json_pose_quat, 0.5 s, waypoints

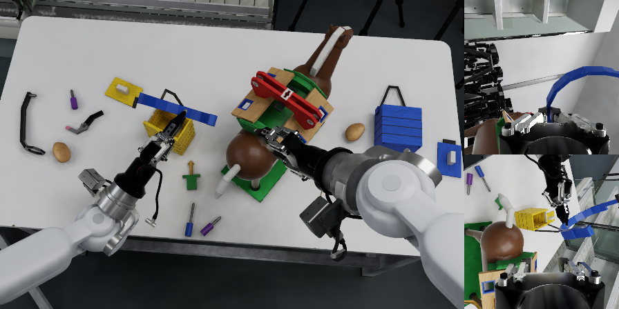R 498 -87 325, 54 52 -66, 37 56 74, 41. L 574 69 259, 73 -58 37, -37 12 92, 6. Camera 184 -41 1081, 35 1 -94, 4 -100 0
{"right": {"position": [0.498, -0.087, 0.325], "rotation": [0.186, 0.294, 0.863, 0.366], "gripper": 0.041}, "left": {"position": [0.574, 0.069, 0.259], "rotation": [0.718, 0.523, 0.208, 0.410], "gripper": 0.006}}

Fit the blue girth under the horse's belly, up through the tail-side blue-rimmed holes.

{"right": {"position": [0.498, -0.067, 0.319], "rotation": [0.051, 0.409, 0.829, 0.379]}, "left": {"position": [0.543, 0.072, 0.215], "rotation": [0.735, 0.402, 0.358, 0.412], "gripper": 0.000}}
